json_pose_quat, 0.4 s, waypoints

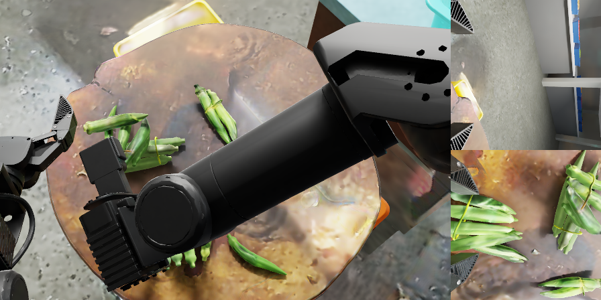R 362 32 188, 25 -22 -94, 17 -95 27, 79. L 580 214 294, 94 -17 -29, -18 -98 0, 108. Camera 148 11 957, 39 -9 -92, -21 -98 0
{"right": {"position": [0.362, 0.032, 0.188], "rotation": [0.123, 0.980, 0.102, 0.116], "gripper": 0.079}, "left": {"position": [0.580, 0.214, 0.294], "rotation": [0.054, 0.800, -0.074, 0.594], "gripper": 0.108}}

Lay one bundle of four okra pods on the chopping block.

{"right": {"position": [0.363, 0.030, 0.182], "rotation": [0.124, 0.980, 0.104, 0.116]}}
